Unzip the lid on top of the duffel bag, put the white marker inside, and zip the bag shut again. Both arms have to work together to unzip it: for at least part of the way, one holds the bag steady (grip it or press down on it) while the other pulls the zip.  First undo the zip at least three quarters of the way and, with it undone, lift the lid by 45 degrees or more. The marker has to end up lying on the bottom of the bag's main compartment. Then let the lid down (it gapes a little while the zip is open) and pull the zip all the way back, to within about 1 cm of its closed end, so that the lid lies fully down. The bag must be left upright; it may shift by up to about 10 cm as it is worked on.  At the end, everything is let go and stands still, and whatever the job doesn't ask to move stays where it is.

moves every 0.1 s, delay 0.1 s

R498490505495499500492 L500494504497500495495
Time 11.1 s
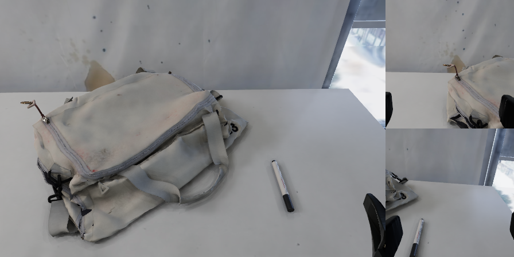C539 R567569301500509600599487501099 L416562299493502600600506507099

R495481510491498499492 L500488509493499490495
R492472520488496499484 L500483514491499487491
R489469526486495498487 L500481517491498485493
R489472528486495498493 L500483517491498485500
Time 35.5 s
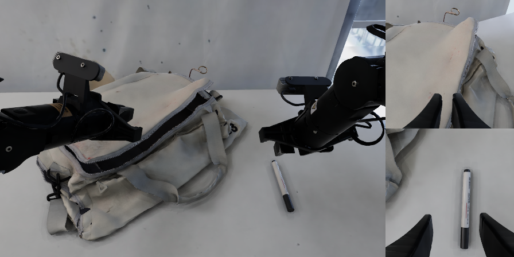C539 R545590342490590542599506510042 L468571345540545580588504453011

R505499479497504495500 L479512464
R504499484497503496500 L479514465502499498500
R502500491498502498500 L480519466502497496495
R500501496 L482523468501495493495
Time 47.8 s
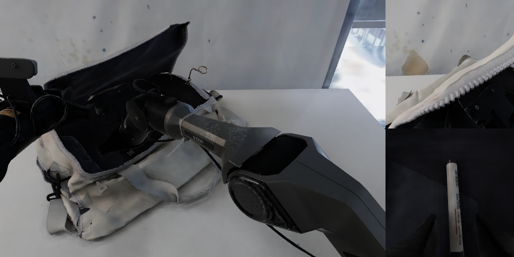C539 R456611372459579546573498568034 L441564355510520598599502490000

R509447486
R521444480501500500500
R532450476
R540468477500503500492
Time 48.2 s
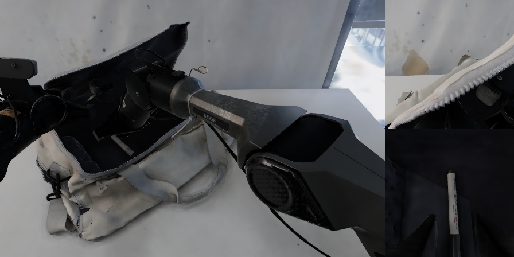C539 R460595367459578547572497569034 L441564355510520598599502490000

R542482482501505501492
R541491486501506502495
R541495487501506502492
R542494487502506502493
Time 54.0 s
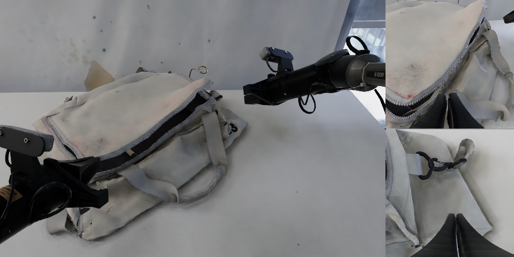C539 R533594394443562554582536545000 L458581327537538585592496462007

R492502495 L513479515499507508507
R493502495 L517482524498504506509
R493502495 L520481531498503505500
R493502495 L515490523497502504500
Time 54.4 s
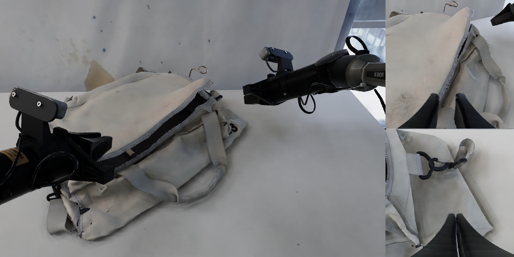C539 R533594394443562553582536545000 L463572333541541581589503454016

R493502495 L516495524497502504509
R493502495 L520497528496501503509
R494502496 L525495533496502503500
R496501497 L519497524497501502500
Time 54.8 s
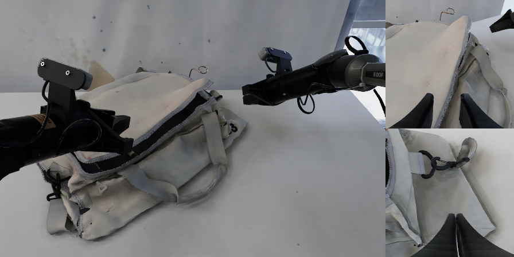C539 R532594393442562553581537546000 L469569342541544580588505452025

R498501498 L521499524497502502508
L524500527497502503508
L528499533498503503500
L521501524498502502500
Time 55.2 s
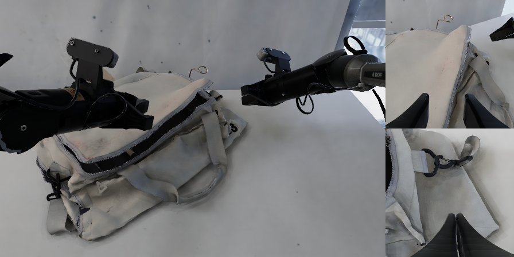C539 R531594393442563552581537546000 L475567351541546578587505451033

L520502525498502503508
L522503529498502503508
L526503534499503503500
L520503524499503503500
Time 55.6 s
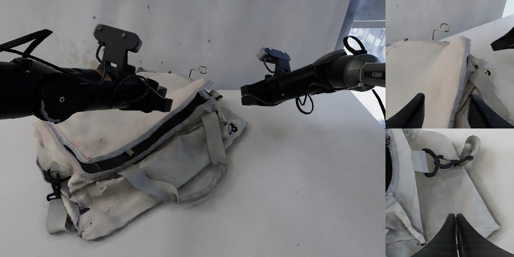C539 R531594393442563552581537546000 L481566361541548577586507450040

L520506525499503504506
L521507530499502504506
L524507536499502504500
L518507526499502502500
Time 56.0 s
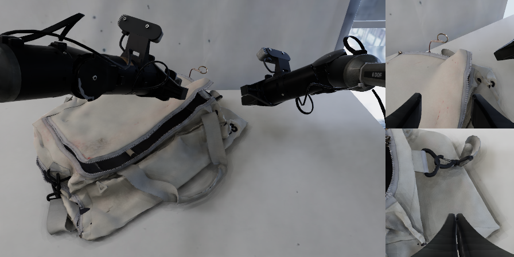C539 R531594393442563552581537546000 L486566369541549577585510448046

L517509526500502503507
L517511531501503505507
L519512538501502505500
L514511527500502504500
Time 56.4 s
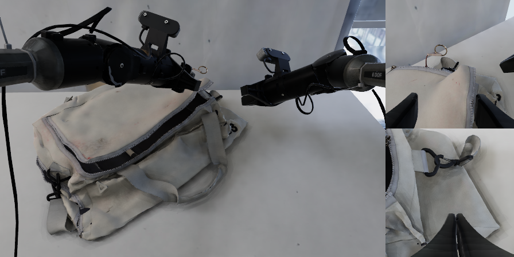C539 R531595393442563552581537546000 L493568380541550576583513446052

L511513525500502504506
L510514526501502505506
L509515528501501505500
L507515525501501504500
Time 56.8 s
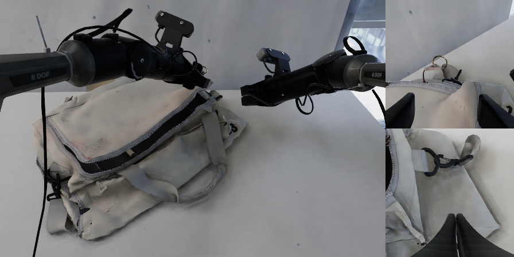C539 R531595393442563552581537546000 L498571389541550576581518444058

L505512519500501503500
L503511516500501503500
L502509513500501503500
L502509511
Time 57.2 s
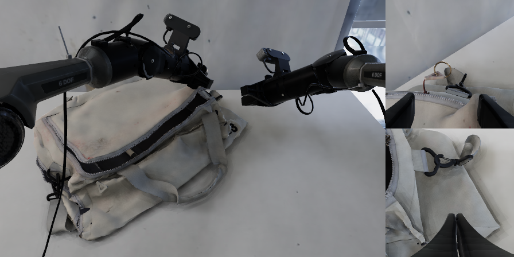C539 R531595393442563552581537546000 L499575395540551576580521444058

L502509510500500502500
L502509509
L502509509
L502509509500500502500
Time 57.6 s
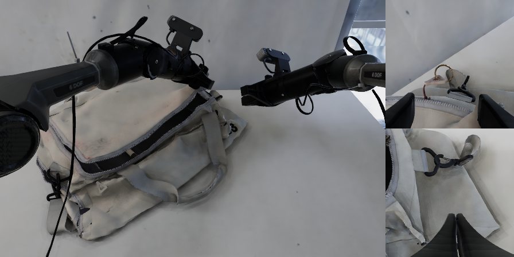C539 R531595393442563552581537546000 L500577398540551576579523444058

L501508507
L499507504
L499507502
L499507501
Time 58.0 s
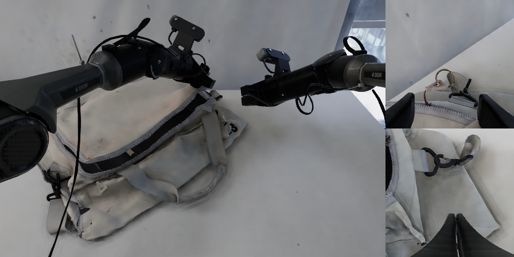C539 R531595393442563552581537546000 L501577400539550577579524444058

L499507501
L499508502
L499508501
L499507501
L499508501
L499508501
L499508501
L499508501
L499508501
L499507501
L499505501
L499502501
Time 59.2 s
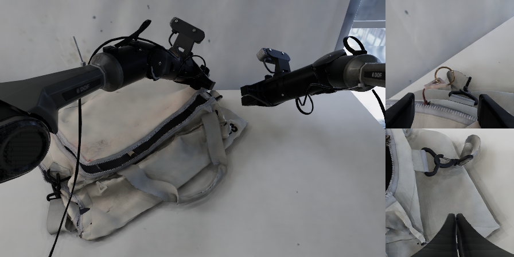C539 R531595393442563552581537546000 L501578400539551577579524444058

hold
hold
hold
R498507503 L501503508502500499500
R495513505 L503507515503500498500
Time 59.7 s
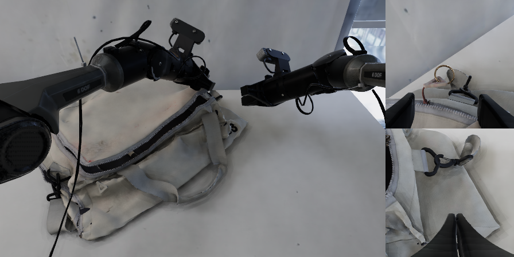C539 R531595393442563551581537546000 L501579400539551576579524444058

R492521509 L506510522505500497500
R490524512 L508510524507500496500
R493515512 L507506517505500496500
R495511513503502501500 L507504514505500497500
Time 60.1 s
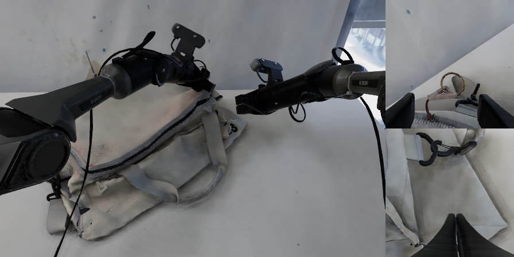C539 R528602393441564548580539546000 L502583407539547579580525445058

R496509513503502501500 L507501512504500497500
R496509513503502500500 L506500511504500497500
R497508511503502500500 L505502508503500498500
R497506510 L503502505
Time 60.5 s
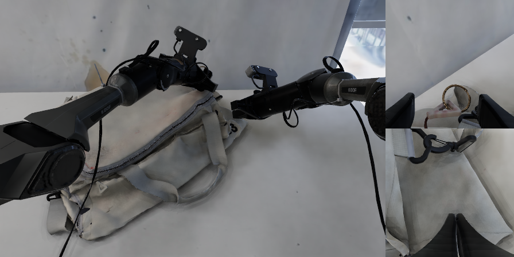C539 R526607395441564549580539546000 L504584411540542581581526447058

R498504510 L502501502
R498504511
R498504510
R498505510
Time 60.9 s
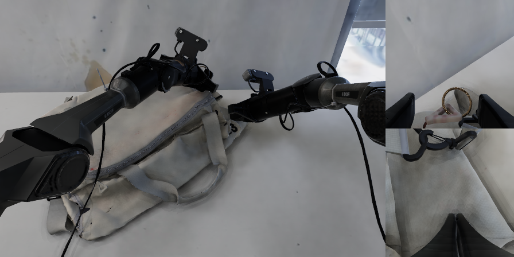C539 R525609396441564550580539546000 L504585412541542581581525447058

R499503508
R500502507 L501499499500500500460
R500501505 L501499500500500500460
R500501505 L501499499500501500460
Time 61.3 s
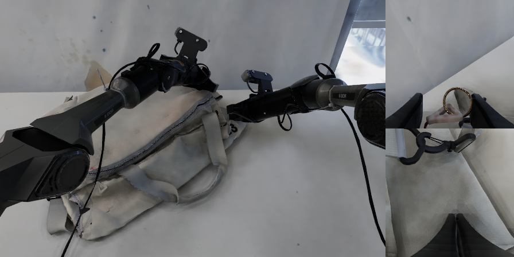C539 R524610397441563550580538546000 L504585412540542581581525447038

R500501505 L501499499500501500467
R500501505 L500499500500501500467
R500501505 L500500500500500500467
R500501505 L500499500
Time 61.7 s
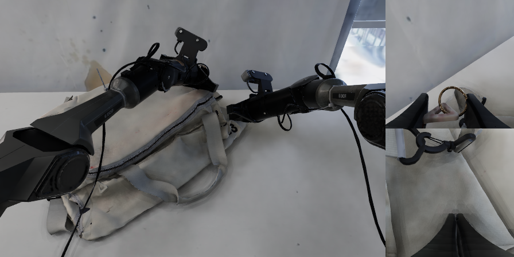C539 R524610397441563550580538546000 L504585412541542581581525447034

R500501505
R500501505
R500500504
R501500502
